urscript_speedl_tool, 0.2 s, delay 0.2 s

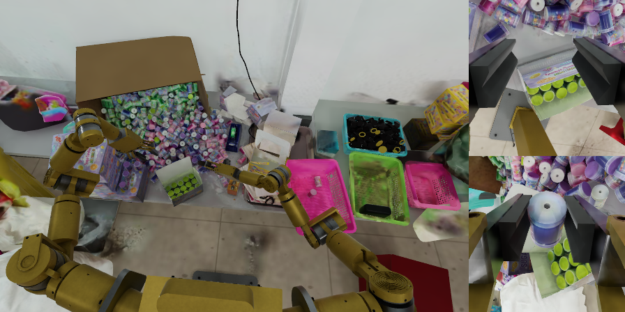R -120 1044 544, -69 54 48, 60 80 -2, 26. L -352 992 562, 25 95 18, 91 -29 28, 47. Camera 1243, 1 87 49, 100 -2 0

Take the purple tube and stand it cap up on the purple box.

speedl(in_tool([-0.062, -0.116, -0.066, 0.55, -0.19, 1.28]), a=5) # right
rq_move(255) # right
speedl(in_tool([-0.070, 0.158, -0.011, -1.04, -0.15, 0.98]), a=5) # left
rq_move(120) # left
